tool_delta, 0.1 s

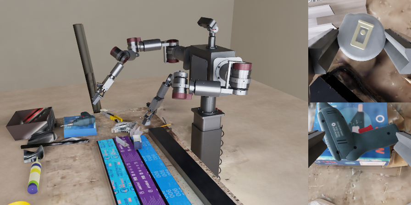R -398 688 1893, -60 78 -18, -24 4 97, 77. L -51 804 1841, -40 89 22, 48 0 88, 51. Camera 865, 0 34 94, 100 0 0

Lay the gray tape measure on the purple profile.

R500500500500500500501 L505467469509501484458
